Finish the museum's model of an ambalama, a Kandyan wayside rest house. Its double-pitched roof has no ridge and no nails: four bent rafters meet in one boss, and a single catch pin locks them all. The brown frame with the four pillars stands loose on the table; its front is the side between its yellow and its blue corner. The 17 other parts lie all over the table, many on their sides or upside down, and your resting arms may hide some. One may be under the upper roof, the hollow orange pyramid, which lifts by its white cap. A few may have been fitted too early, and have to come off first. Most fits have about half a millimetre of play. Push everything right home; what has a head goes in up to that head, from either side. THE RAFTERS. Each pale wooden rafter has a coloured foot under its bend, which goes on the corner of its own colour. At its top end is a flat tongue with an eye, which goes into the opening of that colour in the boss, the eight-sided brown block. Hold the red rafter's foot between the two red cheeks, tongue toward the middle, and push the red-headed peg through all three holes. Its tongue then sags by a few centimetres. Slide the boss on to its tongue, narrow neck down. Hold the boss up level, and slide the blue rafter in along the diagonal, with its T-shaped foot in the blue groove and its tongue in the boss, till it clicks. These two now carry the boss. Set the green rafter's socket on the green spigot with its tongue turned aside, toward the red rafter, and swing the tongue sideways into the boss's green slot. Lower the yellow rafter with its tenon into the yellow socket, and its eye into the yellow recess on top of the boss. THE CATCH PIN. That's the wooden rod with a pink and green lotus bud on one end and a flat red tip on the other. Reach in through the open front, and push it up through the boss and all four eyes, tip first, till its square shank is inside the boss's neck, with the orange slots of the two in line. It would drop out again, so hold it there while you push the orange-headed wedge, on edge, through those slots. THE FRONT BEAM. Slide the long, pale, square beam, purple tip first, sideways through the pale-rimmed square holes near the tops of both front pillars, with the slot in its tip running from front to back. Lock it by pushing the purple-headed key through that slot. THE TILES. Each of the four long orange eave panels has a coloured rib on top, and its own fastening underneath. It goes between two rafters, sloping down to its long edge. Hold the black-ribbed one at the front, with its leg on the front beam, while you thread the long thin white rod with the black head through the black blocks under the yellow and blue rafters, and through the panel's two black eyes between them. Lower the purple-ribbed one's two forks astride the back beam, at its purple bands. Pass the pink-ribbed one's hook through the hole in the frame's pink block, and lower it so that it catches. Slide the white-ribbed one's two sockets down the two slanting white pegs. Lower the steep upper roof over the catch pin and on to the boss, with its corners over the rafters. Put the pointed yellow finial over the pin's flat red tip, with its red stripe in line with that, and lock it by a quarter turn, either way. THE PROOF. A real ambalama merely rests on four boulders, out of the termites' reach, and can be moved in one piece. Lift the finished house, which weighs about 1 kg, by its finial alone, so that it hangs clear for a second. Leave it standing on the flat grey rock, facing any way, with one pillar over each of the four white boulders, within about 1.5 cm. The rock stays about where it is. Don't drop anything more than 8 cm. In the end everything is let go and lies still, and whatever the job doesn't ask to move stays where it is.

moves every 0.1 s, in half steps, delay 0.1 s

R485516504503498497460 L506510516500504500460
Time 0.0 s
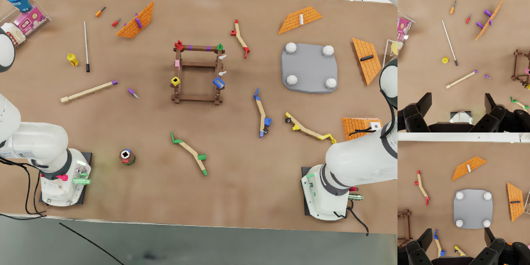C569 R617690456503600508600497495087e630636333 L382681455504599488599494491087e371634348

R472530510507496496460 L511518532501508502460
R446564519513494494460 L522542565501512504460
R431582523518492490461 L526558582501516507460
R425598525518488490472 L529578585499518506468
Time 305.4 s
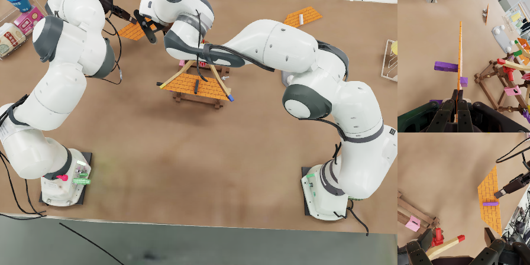C569 R468733441481591536449460576087e579667348 L437758473578562491544435437004e417670374

L540458410476524465496
L540458410479524465496
L533466421483522470496
L529470432484518474496
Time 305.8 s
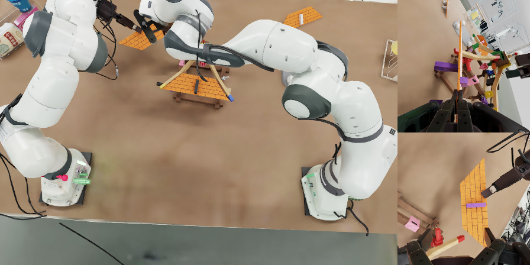C569 R467733441481591536449459576087e579667348 L445749454587537467514418444004e412668377

L519478454488512482496
L515484467490508488496
L507492484495504494496
L503496495
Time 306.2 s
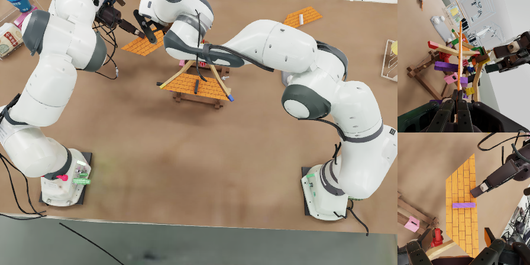C569 R467733442481591536449459576087e579668348 L449745445587524458499413450004e411669378

hold
hold
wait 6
R496516508
R494532515
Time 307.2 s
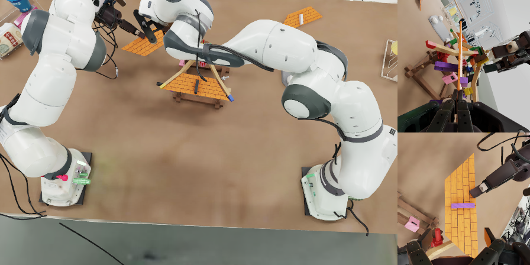C569 R467733442481591536449460576087e579668348 L449745444587522457498413451004e410669378

R490542519
R488534517
R493516511
R495514509
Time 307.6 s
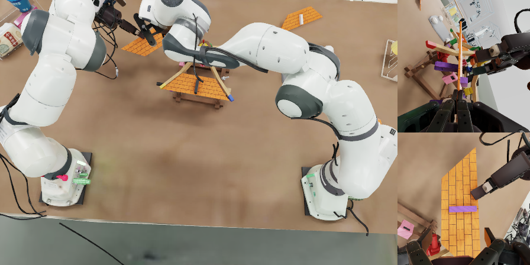C569 R466741445481591536449460576087e576673351 L449745444587522457498413451004e410669378

R496518508
R495518507
R495514507
R498510507
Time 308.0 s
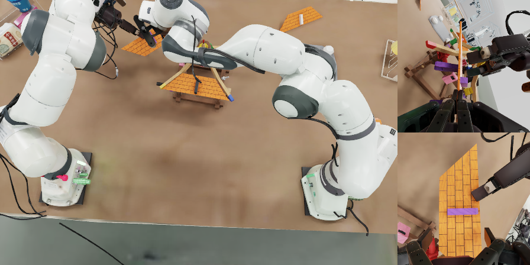C569 R465745446481592536449460576087e575676352 L449745444587522457498413451004e410669378

R498512507
R495512507
R494510505
R497510505
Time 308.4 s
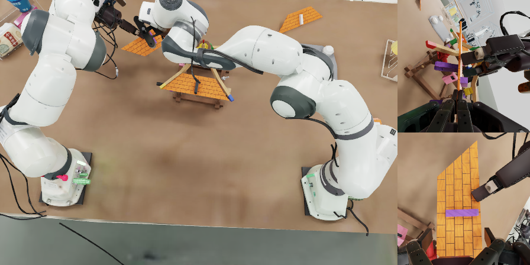C569 R465747447481591536449460576087e575678353 L449745444587522457498413451004e410669378

R498506504499500498460
R498500501500500500460
R499498498500500500460
R497500497500500500460
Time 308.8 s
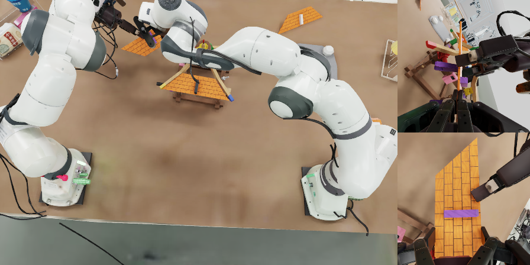C569 R464748448482592536449460576075e574681353 L449745444587522457498413451004e410669378

R499500498500500500460
R499498498500500500460
hold
hold
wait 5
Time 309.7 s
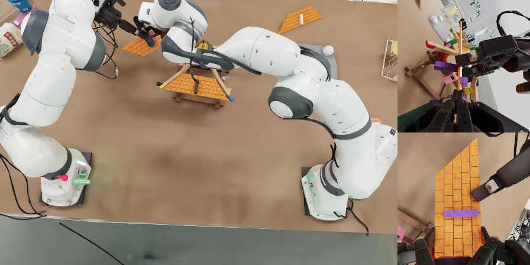C569 R464748448482592536449460576075e574681353 L449745444587522457498413451004e410669378

hold
L500500500500500500514
L500500500500500500514
L500500500500500500513
